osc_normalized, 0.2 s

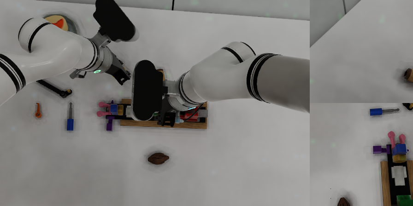R 326 16 63, 0 27 -96, 100 1 0, 33. L 422 109 20, 16 -20 -97, -79 -61 0, 23. Camera 159 19 910, 21 1 -98, 5 -100 0

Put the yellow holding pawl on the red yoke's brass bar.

[0.000, 0.000, 0.000, 0.000, 0.000, 0.000, -0.11, 0.002, -0.002, -0.023, 0.000, 0.000, 0.000, 0.27]
